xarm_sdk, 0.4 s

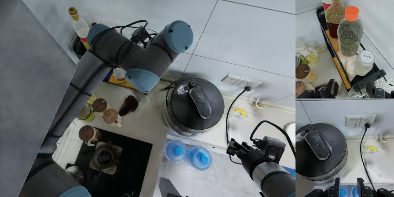R 373 -370 427, 48 -1 -88, -2 -100 0, 35. L 609 66 430, 22 43 -87, 88 -47 -1, 63. Camera 268 -62 1020, 30 8 -95, 26 -97 0
right.set_servo_cartesian([373.0, -370.2, 427.2, -179.9, -28.6, -1.2])
right.set_gripper_position(343)
left.set_servo_cartesian([609.2, 66.3, 430.3, -179.5, -29.0, 61.8])
left.set_gripper_position(608)

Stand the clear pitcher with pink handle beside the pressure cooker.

right.set_servo_cartesian([373.0, -370.2, 427.2, -179.9, -28.6, -1.3])
right.set_gripper_position(346)
left.set_servo_cartesian([510.6, 60.1, 303.8, -179.3, -32.2, 61.0])
left.set_gripper_position(604)
